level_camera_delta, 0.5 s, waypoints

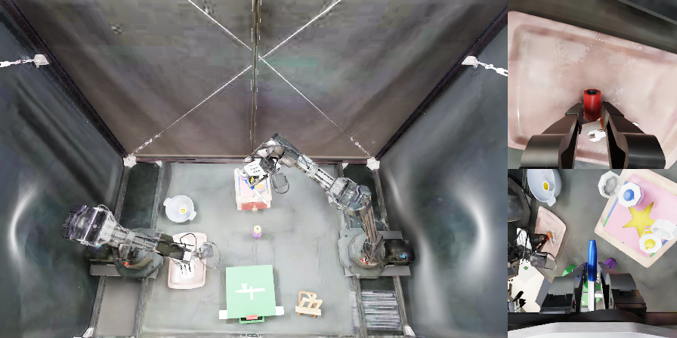R 15 1004 417, -32 87 -37, 76 47 46, 13. L -251 1226 164, -1 100 1, -29 -1 96, 16. Camera 1248, 2 90 43, 100 -2 0

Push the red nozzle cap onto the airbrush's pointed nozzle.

R500500500500500500487 L510461503500503496484
